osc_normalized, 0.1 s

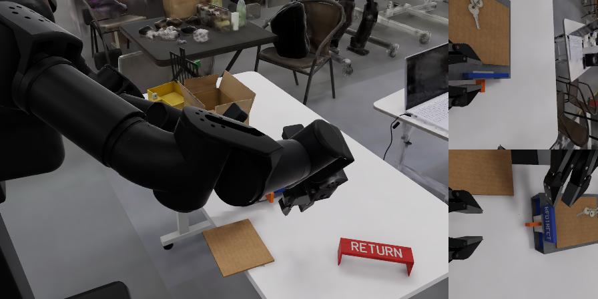R 490 -267 102, 5 42 -91, 99 -12 0, 35. L 458 -110 111, 76 -3 -64, -5 -100 0, 30. Camera 39 -869 761, 34 75 -56, 91 -42 0

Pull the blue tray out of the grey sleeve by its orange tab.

[0.014, -0.002, 0.003, 0.003, -0.003, 0.044, 0.36, 0.002, 0.000, 0.001, 0.004, -0.005, -0.002, 0.43]
